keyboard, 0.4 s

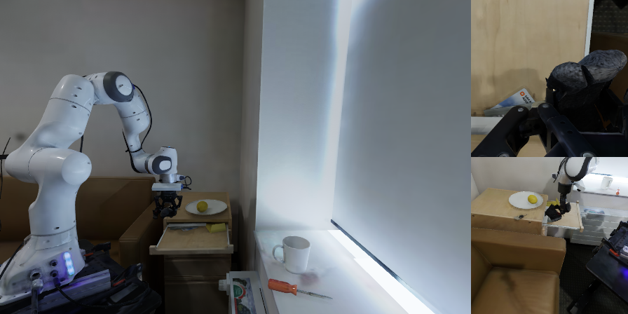R -339 458 1155, -1 100 -4, -100 -1 -6, 55. Camera 732, 0 13 99, 100 -2 0

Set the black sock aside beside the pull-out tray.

> a93 f1 w20 x40
